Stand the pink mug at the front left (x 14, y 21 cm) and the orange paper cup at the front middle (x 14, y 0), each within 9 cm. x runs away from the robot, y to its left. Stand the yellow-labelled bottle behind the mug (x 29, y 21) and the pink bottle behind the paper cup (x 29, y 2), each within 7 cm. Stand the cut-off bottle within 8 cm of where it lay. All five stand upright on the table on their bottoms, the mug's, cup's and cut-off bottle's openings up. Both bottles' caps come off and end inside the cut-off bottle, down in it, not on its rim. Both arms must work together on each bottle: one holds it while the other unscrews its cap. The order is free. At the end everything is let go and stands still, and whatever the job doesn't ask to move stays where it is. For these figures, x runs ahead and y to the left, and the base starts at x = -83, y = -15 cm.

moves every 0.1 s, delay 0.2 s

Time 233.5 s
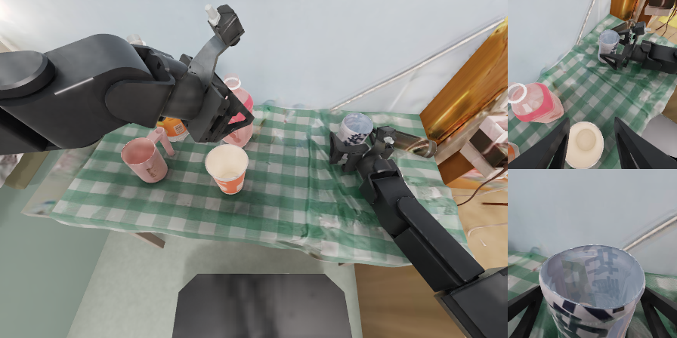C560 R562613343482508598598500518099e606595229 L497566313562566543556501417046e392529283

R505516494496501499500
R506516487496501499500
R507514480496501499500
R509512467496501498500
R509504460497500498500
R511501463497500498500
R511490462
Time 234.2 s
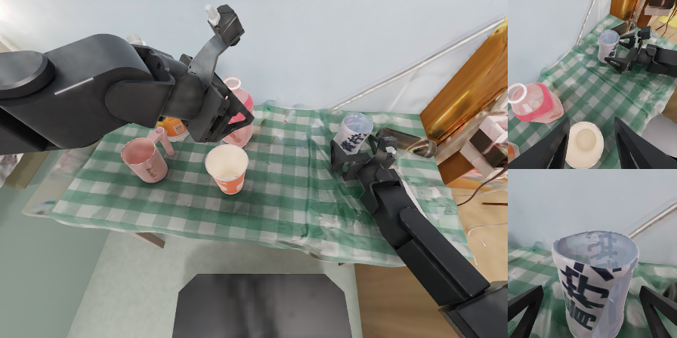C560 R562615336482510598598501518099e608594223 L497566313562566543556501417046e392529283

R510479459
R509465457
R508458462
R504470478
R501490490e503494490
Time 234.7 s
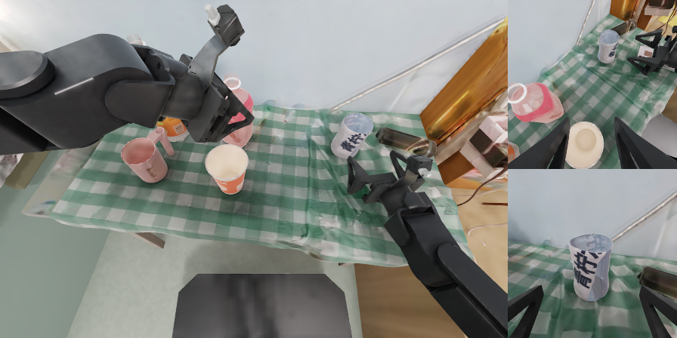C560 R567604318484512598599501516099e615588208 L497566313562566543556501417046e392529283

R502507496e499499494
R505511496497501499500
R503513495497501499500
R503514495496501499500
R503514495496501499500
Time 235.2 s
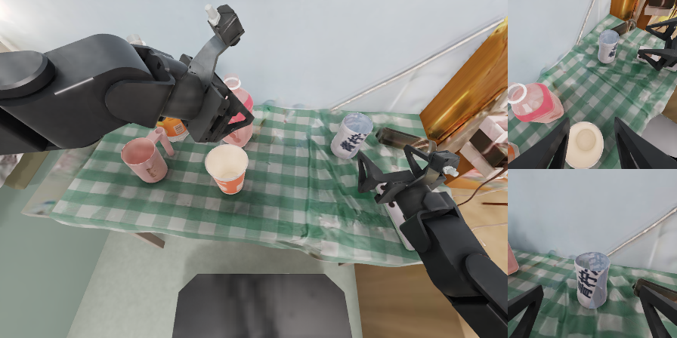C560 R564592316483509598598500517099e614581205 L494562314562566542556501417046e388525285

R503513495496500499500
R503513495496500499500
R504513495496501499500
R505513496496501498500
R504513496496501498500
R504513496496501499500
R504512496497501499500
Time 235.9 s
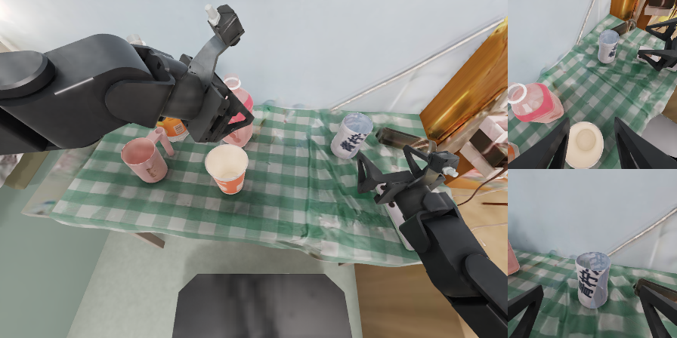C560 R564592316482509598598500518099e613581205 L494562314562566542556501417046e388525285

R504512496497501499500
R504513496496501499500
R504513495496501499500
R504512495497501499500
R504513496497501499500
R504513496496501499500
R504513496496501499500
R503512496496500499500
R503513496496500499500
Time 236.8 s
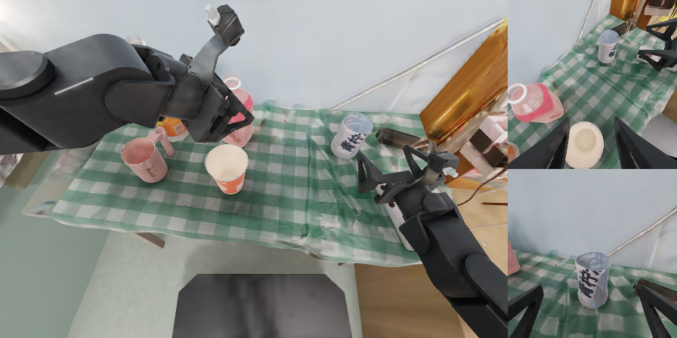C560 R564592316482509598598500518099e613581205 L494562314562566542556501417046e388525285

R504512496497501499500
R505512496497501499500
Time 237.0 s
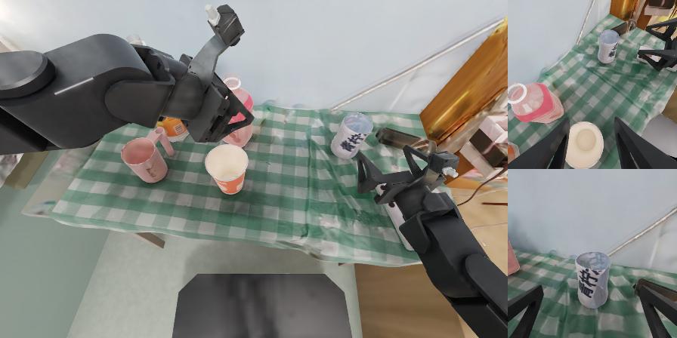C560 R564592316482509598598500518099e613581205 L494562314562566542556501417046e388525285

done
